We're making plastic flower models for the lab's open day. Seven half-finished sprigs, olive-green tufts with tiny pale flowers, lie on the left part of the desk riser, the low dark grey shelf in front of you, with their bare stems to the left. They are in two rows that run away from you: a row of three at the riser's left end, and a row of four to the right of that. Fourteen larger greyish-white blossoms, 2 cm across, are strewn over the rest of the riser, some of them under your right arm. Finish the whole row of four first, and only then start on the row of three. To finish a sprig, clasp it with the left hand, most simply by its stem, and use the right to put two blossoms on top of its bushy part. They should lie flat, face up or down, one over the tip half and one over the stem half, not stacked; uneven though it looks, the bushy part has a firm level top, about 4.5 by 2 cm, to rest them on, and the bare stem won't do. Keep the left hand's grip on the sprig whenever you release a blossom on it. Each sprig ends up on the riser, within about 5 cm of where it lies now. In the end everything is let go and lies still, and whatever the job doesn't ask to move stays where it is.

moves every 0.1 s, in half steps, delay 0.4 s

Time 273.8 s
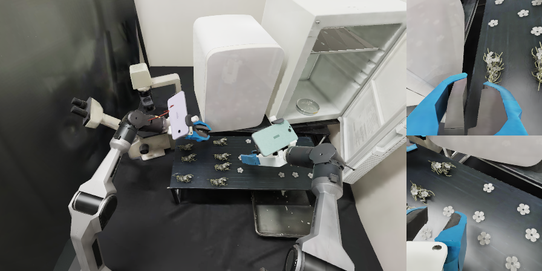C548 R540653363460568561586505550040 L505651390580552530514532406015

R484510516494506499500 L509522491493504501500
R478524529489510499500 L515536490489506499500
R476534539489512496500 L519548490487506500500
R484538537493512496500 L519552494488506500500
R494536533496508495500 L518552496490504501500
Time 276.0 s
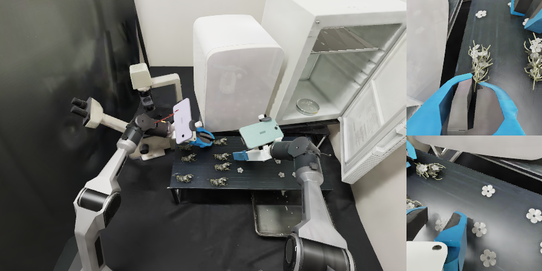C548 R535661371465573558590509543040 L508661388581554523510525404003

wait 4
R500502500500500500460
R502502501500500500460
R499500502499500502476
R499498502499500502483
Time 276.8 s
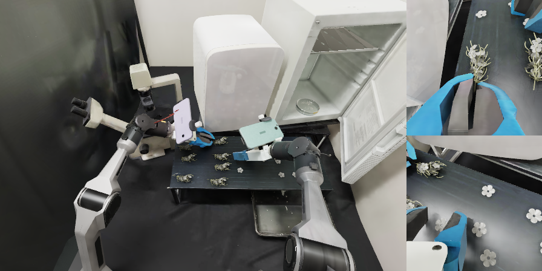C548 R535661371465573558590509543040 L508661388581554523510525404002

R497482501500498500483
R496466498502498501483
R482434508504490502490
R467404519506484506490
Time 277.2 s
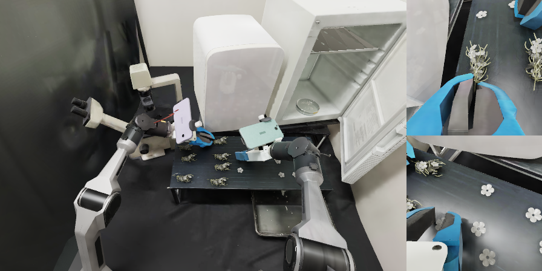C548 R535662371465573559590508543018 L508661388581554523510525404002

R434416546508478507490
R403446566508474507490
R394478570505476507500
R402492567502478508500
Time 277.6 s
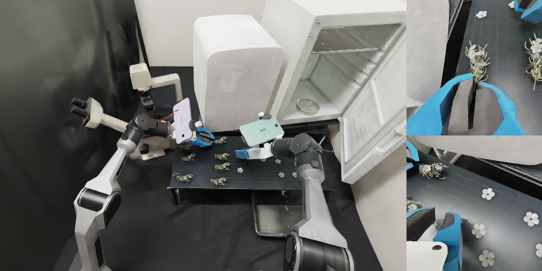C548 R534655373463573558588507547018 L508661388581554523510525404002

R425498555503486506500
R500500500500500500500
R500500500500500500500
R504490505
